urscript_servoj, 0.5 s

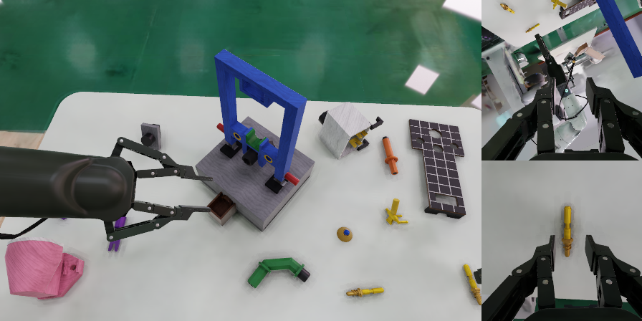R joints 116 -28 -100 70 -88 -72 97, 323 -445 58, 0 1 -100, 1 -100 -1, 34. L joints -106 32 90 -61 20 74 -138, 385 62 296, 11 -91 -40, 90 -8 42, 34. Camera 238 -3 651, 49 4 -87, 2 -100 -3
servoj([2.0173, -0.4928, -1.7451, 1.2185, -1.5302, -1.2496, 1.6959]) # right
rq_move(164) # right
servoj([-1.8566, 0.5531, 1.5673, -1.0662, 0.3527, 1.2847, -2.4169]) # left
rq_move(164) # left

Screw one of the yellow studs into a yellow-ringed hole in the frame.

rq_move(161) # right
servoj([-1.8844, 0.5544, 1.6322, -1.0325, 0.2809, 1.3577, -2.7125]) # left
rq_move(161) # left
